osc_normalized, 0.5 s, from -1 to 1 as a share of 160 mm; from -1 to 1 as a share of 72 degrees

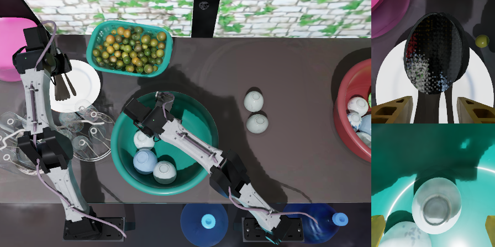R 371 83 93, 41 -4 -91, -26 -96 -8, 93. L 546 447 172, 44 18 -88, 33 -94 -3, 40. Camera 26 -8 1084, 32 0 -95, 0 -100 0

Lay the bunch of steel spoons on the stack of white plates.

[-0.001, 0.000, 0.008, 0.000, -0.002, 0.000, -1.00, 0.005, 0.002, -0.393, -0.017, 0.063, 0.003, 1.00]
